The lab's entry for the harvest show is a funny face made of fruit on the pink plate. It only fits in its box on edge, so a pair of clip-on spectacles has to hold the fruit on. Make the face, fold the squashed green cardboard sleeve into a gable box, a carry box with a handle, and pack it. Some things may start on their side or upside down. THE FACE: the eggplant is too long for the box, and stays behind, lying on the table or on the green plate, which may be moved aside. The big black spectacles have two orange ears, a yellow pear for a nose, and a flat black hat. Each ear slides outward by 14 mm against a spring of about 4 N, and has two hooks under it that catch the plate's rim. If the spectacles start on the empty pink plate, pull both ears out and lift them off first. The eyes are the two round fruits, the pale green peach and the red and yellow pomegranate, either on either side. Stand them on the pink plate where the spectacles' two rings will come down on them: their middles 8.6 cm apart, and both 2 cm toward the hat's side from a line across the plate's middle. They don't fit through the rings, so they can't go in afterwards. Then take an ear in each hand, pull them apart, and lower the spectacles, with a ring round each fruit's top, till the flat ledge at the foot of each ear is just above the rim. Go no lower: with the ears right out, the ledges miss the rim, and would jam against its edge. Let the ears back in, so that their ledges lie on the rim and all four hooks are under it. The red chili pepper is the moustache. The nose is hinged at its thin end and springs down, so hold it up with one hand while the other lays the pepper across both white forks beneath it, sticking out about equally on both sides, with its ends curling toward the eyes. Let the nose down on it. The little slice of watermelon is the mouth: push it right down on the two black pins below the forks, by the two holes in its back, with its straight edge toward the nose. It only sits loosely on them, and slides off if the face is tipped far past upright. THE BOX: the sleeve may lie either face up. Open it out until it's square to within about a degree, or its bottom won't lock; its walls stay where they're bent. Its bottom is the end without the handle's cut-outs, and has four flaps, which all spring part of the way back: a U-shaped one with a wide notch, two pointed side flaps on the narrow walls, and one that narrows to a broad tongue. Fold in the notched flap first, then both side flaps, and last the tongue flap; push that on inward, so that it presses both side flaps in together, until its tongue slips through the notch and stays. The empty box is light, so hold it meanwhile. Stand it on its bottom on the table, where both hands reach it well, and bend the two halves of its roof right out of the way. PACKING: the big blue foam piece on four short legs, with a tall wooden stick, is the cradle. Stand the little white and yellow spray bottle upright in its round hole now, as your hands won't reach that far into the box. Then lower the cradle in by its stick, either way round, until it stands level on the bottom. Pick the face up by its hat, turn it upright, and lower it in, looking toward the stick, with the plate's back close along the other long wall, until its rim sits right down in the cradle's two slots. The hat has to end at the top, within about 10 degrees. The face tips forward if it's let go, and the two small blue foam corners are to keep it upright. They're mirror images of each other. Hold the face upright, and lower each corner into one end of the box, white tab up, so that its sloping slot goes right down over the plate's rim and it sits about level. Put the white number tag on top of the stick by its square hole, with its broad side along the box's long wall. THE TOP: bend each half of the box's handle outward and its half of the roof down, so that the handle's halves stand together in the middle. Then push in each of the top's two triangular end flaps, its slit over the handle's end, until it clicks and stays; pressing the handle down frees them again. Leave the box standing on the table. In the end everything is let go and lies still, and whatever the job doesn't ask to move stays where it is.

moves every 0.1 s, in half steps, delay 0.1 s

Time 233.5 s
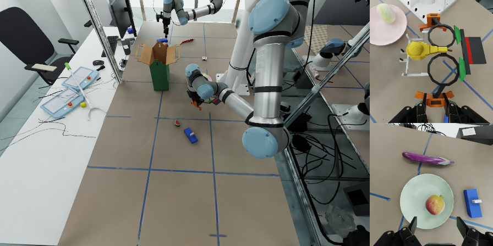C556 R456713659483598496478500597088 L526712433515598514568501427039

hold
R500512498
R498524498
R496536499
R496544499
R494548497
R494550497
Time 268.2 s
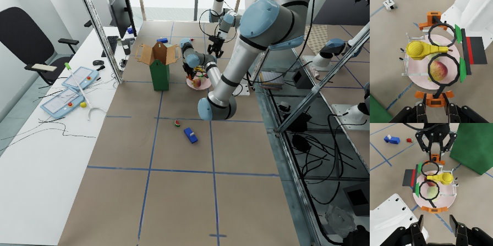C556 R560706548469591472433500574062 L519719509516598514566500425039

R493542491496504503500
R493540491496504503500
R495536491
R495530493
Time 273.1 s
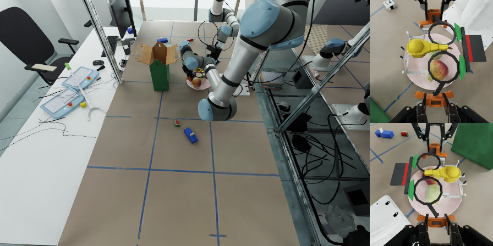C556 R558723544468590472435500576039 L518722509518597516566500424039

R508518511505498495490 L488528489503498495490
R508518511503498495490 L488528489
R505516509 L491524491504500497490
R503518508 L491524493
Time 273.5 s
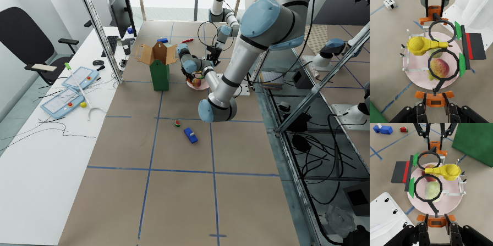C556 R559724546469591473434500575039 L517725508520596518566500425039

R501518504 L493522495
R498520502 L495522497
R498520502 L495522497
R498520502 L497522496
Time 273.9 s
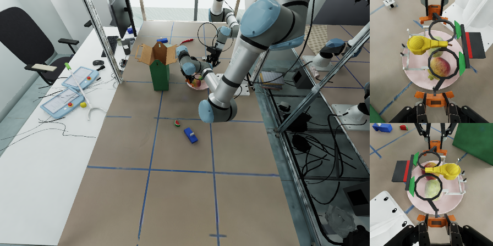C556 R559726546470592473434500575039 L516727507521596519566501425039

R500520502 L497520496
R500518502 L497518496
R500516502 L497516496
R500514502 L497516496
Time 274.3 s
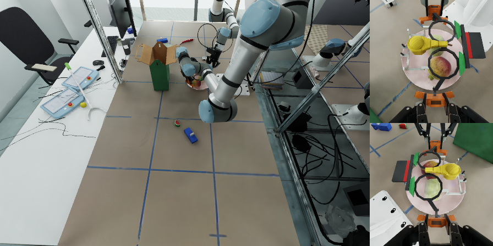C556 R559728546470592473434500575039 L516729507521596519566501425039

R500514502 L497514496
R500512502 L497514496
R498512502 L497514496
R498512502 L497512496
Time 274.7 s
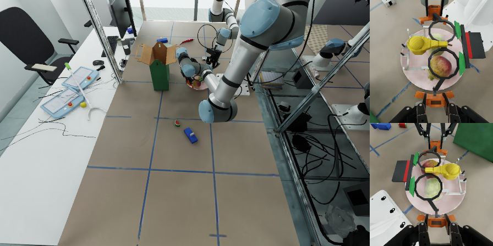C556 R559729546470592473434500575039 L516731508521596519566501425039

R498512502 L497512496
R498512502 L497512496
R498512502 L497512496
R500512502 L497512496
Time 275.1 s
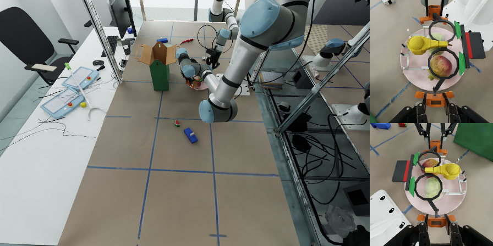C556 R559730546470592473434500575039 L516732507521596519566501425039

R500512502 L497512496
R500512502 L497512496
R500512502 L497512496
R498510502 L497510496
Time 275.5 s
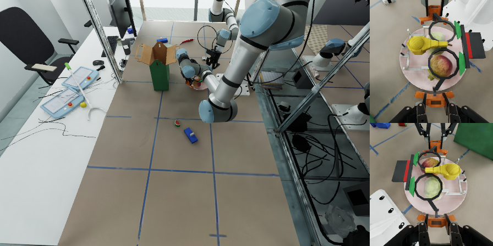C556 R559731546470592473434500575039 L516733507521596519566501425039

R498508502 L497508496
R498506502 L497506496
R498504502 L497506496
R498502502 L497506496
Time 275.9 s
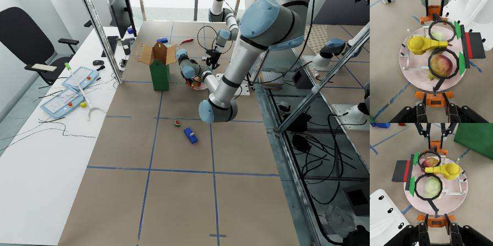C556 R559732546470592473434500575039 L516733508521596519566501425039

R500502502 L497504496
L497504496
L497504496
R498506502 L497510494
R496512503 L499514494498498498490
R496516503500498498490 L499518494
R496518503 L499522494
R496518503 L499522494
R496518503 L499520496
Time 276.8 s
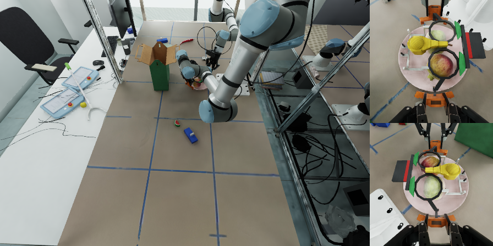C556 R559733546471592473434501575039 L516735507521596519566500425039

R496516503 L499518496
R498518502 L500518498
R496518501 L504516499
R496516501 L508514501
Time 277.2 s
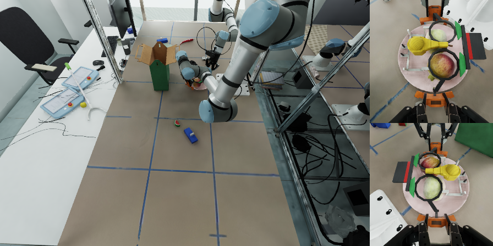C556 R558734545471591472434502575039 L516736508521596519566501425039

R494516499 L510514503
R494516499 L512512502
R492514497 L514512502
R500500500500500500490 L500500500500500500490
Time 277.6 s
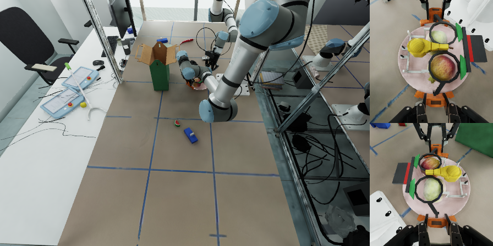C556 R557735544471591472434502575040 L517736509521596519566501425039

R500500500 L500500500
R501490506 L498490500
R504482512 L500488500
R501484510 L500488500
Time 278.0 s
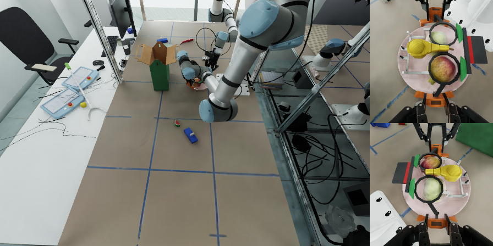C556 R557734544471592472433502575039 L517736509521596519566501425039

R499488508 L500490500
R499492506 L500494500
R497496505
R496498503
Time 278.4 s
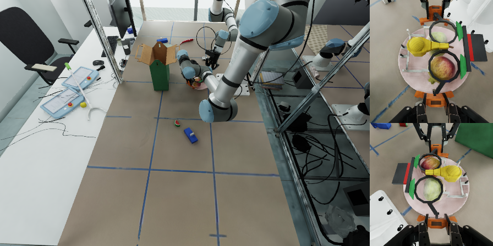C556 R558733545471591472433502575039 L517735509521596520566501425039

R496500503
R496500503
R496500501 L495500495
R498500500502500500490 L493502491
L490504487
R498500498 L490506485502500498490
R498500498502500498490 L488506484
R498498498 L488508484
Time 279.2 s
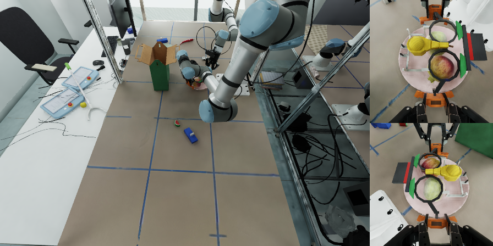C556 R558733545471592472433502575039 L517735508521596520566501425039

L490506487
L492504489
R498494500 L495492493498500500490
R498488502496500503490 L497480496494500503490
